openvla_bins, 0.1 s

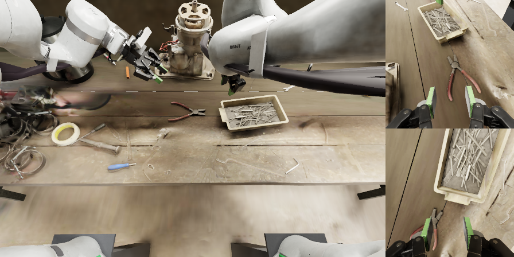R 132 -154 675, 7 43 90, 41 81 -42, 50. L -123 -211 725, 75 50 43, -29 84 -46, 50. Camera 702, 1 -50 -87

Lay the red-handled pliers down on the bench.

128 128 129 128 128 128 145 128 129 129 128 128 128 145
